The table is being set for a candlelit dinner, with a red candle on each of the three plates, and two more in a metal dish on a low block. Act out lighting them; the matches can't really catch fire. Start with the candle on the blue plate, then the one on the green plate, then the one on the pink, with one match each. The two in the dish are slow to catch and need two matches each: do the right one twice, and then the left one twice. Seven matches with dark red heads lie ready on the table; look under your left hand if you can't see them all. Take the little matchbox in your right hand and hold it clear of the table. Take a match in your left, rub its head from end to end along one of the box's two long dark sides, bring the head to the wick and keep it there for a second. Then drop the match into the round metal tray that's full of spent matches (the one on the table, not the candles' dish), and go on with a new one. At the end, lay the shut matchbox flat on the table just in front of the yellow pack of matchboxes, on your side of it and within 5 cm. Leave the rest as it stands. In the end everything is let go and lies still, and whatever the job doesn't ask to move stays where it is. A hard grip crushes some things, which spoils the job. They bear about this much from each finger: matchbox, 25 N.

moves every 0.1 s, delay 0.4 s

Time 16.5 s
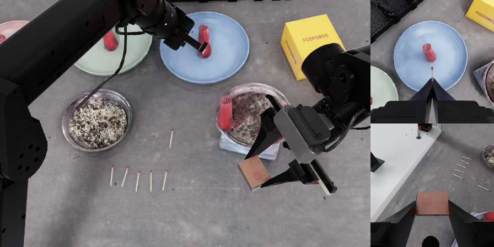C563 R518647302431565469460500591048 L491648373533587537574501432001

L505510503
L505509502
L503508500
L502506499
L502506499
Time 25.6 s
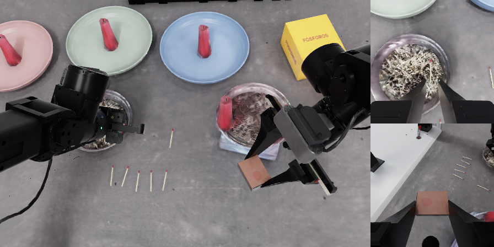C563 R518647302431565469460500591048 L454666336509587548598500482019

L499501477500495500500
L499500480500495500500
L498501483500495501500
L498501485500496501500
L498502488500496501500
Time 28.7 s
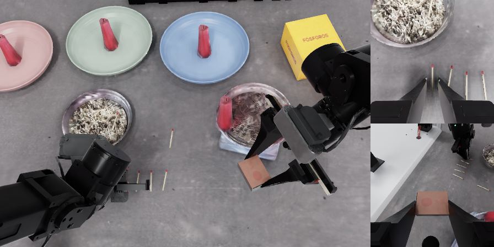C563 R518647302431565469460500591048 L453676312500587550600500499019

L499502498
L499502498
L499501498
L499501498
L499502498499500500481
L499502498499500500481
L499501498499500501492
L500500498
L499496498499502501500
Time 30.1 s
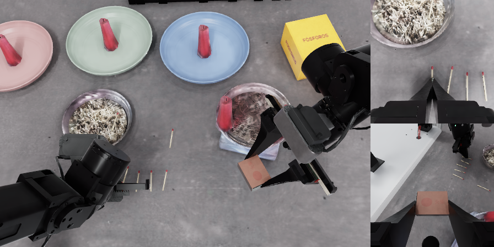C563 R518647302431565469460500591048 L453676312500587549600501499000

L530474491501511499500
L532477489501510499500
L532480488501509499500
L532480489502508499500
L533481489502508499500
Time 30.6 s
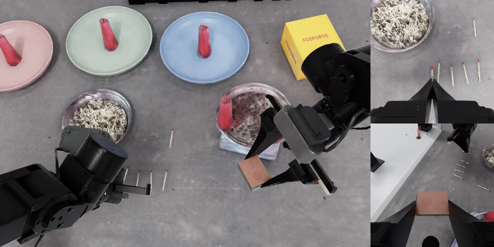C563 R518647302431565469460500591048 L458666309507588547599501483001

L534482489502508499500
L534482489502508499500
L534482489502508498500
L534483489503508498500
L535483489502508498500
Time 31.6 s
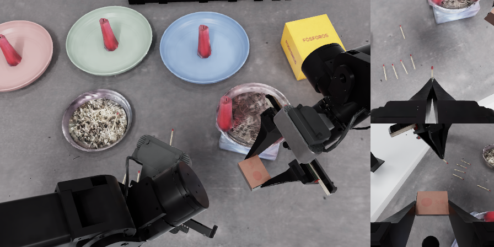C563 R518647302431565469460500591048 L488653295521588542588501453001

L522490495501511498500
L519491497501511498500
L519491498501511498500
L518491500501511497500
L517492500501511497500
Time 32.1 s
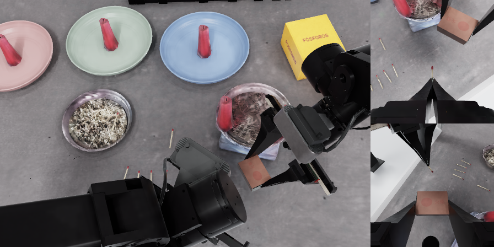C563 R518647302431565469460500591048 L500649291527588539581501441001

L516492502501509497500
L516492503501508497500
L516493504501505497500
L515493504502502497500
L512493503502501497500
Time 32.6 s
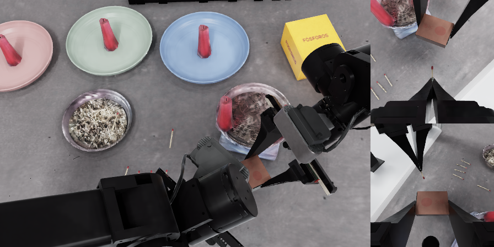C563 R518647302431565469460500591048 L505648290532589534571501430001

L512493504502501496500
L514493505502501497500
L513493504501501497500
L509493503501500497500
L506494502501500497500
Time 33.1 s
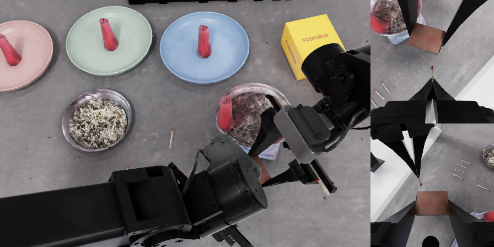C563 R518647302431565469460500591048 L508648290533589532567501426001

L506495502501500497500
L506494502501501497500
L506494502501501497500
L505495501
L504496501
L502498500
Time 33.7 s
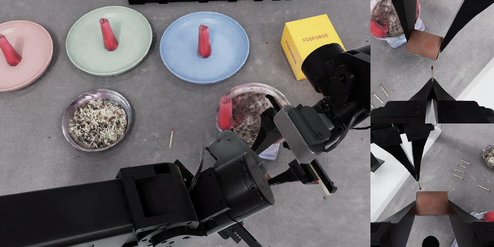C563 R518647302431565469460500591048 L510648291534588532567501426001

hold
hold
hold
hold
L503499502
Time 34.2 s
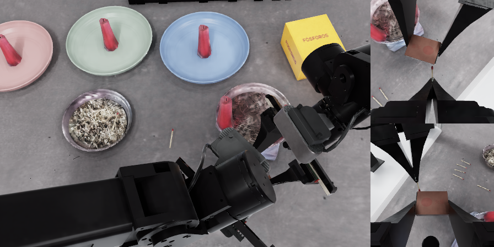C563 R518647302431565469460500591048 L511647292536587532567500426001

L506499504
L506500504
L503502503
L500501507
L497501511
R499498499 L495501516
R499499498 L494500518
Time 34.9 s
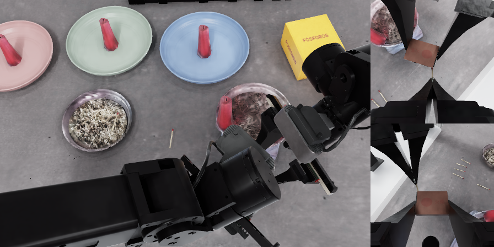C563 R518648303431566469460500592048 L513646292536587532567500425001

R499499498 L494500519
L494500519
L494499518
L495499518
L492499517502498499500
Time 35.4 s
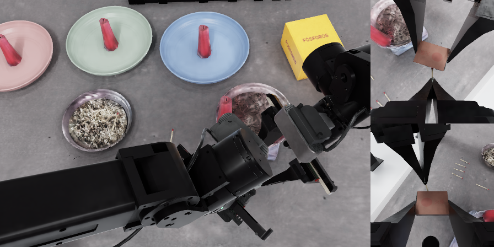C563 R518647303431565470460500592048 L511646297536588531566499425001

L488499517502497499500
L481499522501496500500
R502502502 L475500525500496501500
R502502502 L472501526500497501500
R501501502 L473502525500497500500
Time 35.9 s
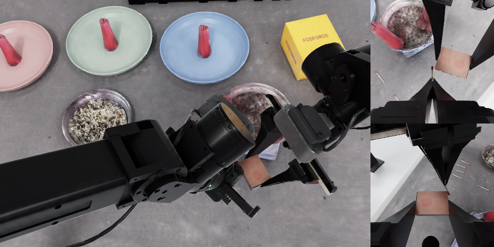C563 R517647302430565469460501592048 L507646305536588532568499426001

R501501502 L474501525500497500500
R501501501 L475501526500497500500
L475500527500497500500
L475500527500497500500
L476500527499497500500
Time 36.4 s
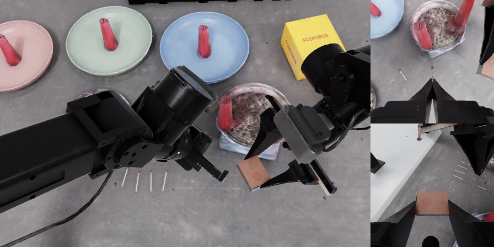C563 R517647302430564468460501591048 L496646317534587535573500431001

L476501527499497500500
L475502526499497500500
L475502525499497500500
L475501526499497500500
L475501526499497500500
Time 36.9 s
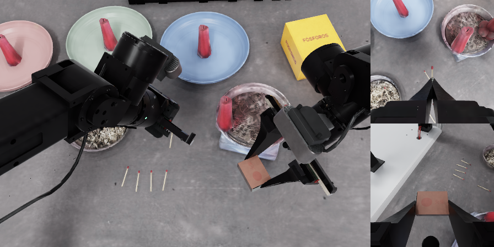C563 R518647302431565469459501591048 L483645331531587538577500437001

L475502526499497501500
L476503525499497501500
L476503525498497500500
L475502526498497500500
L476503526499497500500
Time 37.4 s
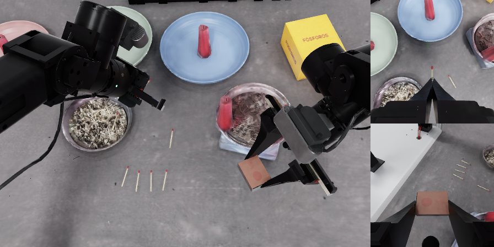C563 R518647302431565469459500591048 L471645345529587541582500442001

L476504525499497500500
L476504526498496499500
L476504526498496499500
L479505524498497499500
L481506522498497500500
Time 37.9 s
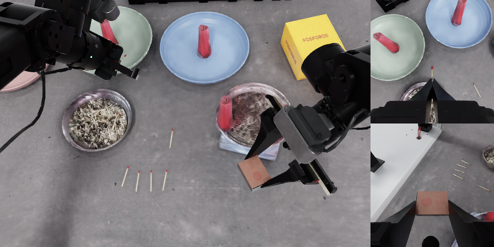C563 R518647302431565469459500591048 L459645358525587543585501448001

L485506519498497500500
L487506516498496500500
L489507513498496499500
L490507512498496499500
L493508510498495500500
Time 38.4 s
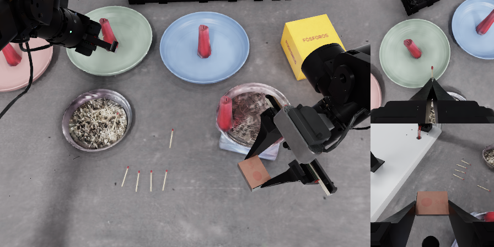C563 R518647302431565469459500591048 L448646371523587544589500454001

L496508508499495500500
L497509507499496500500
L498508508499496499500
L499508508499497499500
L500509507
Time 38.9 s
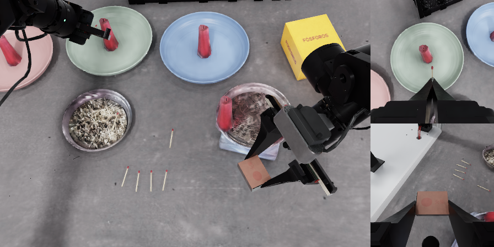C563 R518647302431565469459500591048 L443647378520587545591500459001

L500508505
L500508504
L501508505
L501508505
L501506503
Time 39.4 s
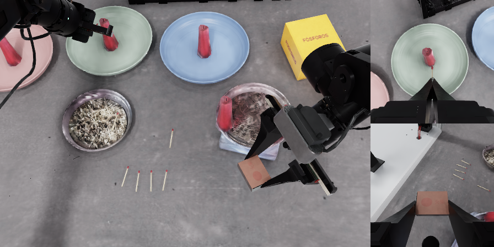C563 R518647302431565469459500591048 L443650381519587545592500462001

L501504501
L500504501
L500504501
L500504500
L500503500
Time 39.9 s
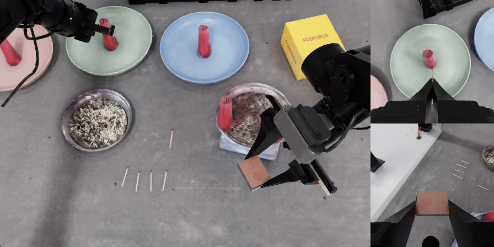C563 R518647302431565469459500591048 L444651382519587545593500462001

hold
hold
hold
hold
hold
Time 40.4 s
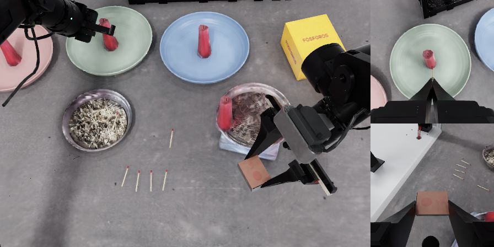C563 R518647302431565469459500591048 L444652383519587545593499463001

L500501504
L500501509
L500503509
L500503507
L499502503
L499502503
L499503504
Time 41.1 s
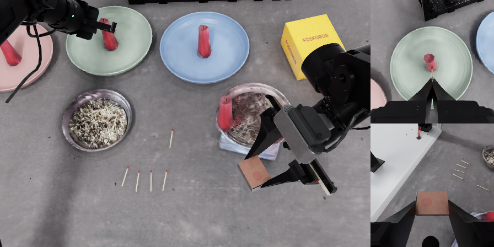C563 R518647302431565469459500591048 L444652385519587546593499463001

L499503503
L499505502
L499505503
L499505503
L499503501
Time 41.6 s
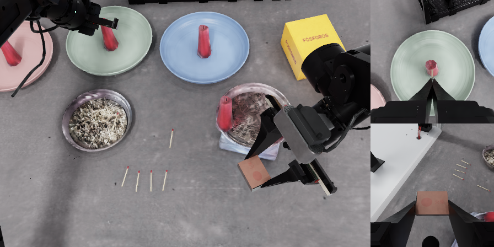C563 R518647302431565469459500591048 L444653388519587546593499463001

hold
hold
hold
hold
hold
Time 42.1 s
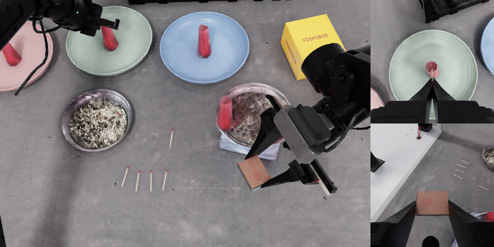C563 R518647302431565469459500591048 L444655389519587545593499463001

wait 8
L500495498
L499491496500499500500
L499489487500498500500
L499489480500497500500
L502495473500497501500
L505500469501497501500
L507504467501497500500
L506504468502496500500
L505505469502496500500
L506505469502497500500
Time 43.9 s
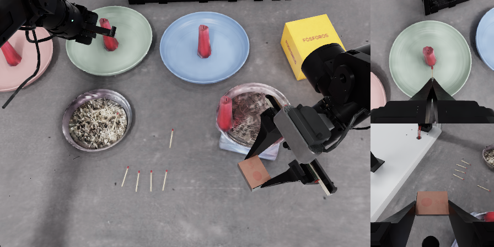C563 R518647302431565469459500591048 L444653379517588544594499466001

L506506471502497500500
L506506471502496500500
L505505475502496501500
L503504479502496501500
L502503484502496500500
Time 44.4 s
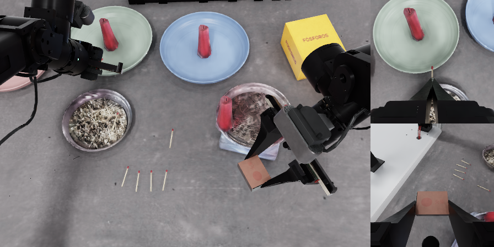C563 R518647302431565469459500591048 L447657362516588545595499470001

L502503486501496500500
L502502489501496500500
L502502491501496501500
L501502493501496501500
L500503494501497500500
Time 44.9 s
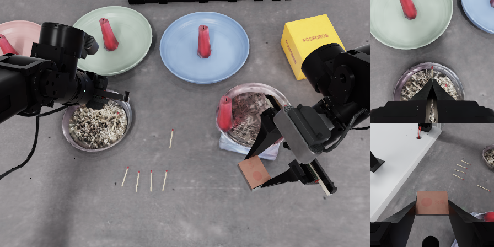C563 R518647302431565469459500591048 L448660350513588546597499474001

L500503495502497500500
L500503496502497501500
L500504498
L500504499
L500503500
